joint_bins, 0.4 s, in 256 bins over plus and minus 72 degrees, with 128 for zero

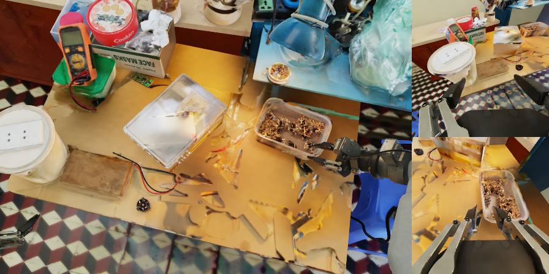R joints -12 51 -3 37 5 10 -79, 625 -309 101, 26 66 -71, 96 -27 11, 37. L joints 119 -73 -72 -135 -24 27 34, 302 343 196, 80 -18 -58, -25 -97 -4, 100. Camera 244 -103 992, 37 9 -93, 24 -97 0

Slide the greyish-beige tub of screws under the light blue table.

128 129 127 127 128 128 129 91 128 128 128 128 128 128 128 255
